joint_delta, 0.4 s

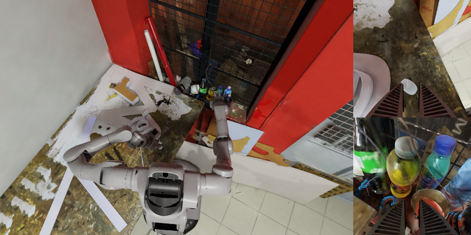R joints -32 -12 -13 -50 9 -45 4, 770 -295 81, 66 -2 -75, 9 -99 10, 27. L joints 52 67 40 -141 -102 63 46, 348 100 143, 30 -29 -91, -68 -73 1, 30. Camera -183 -50 1529, 47 3 -88, 7 -100 1

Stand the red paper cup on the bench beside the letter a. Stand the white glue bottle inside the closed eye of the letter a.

R505502496513498511502499 L484509514500504489495499
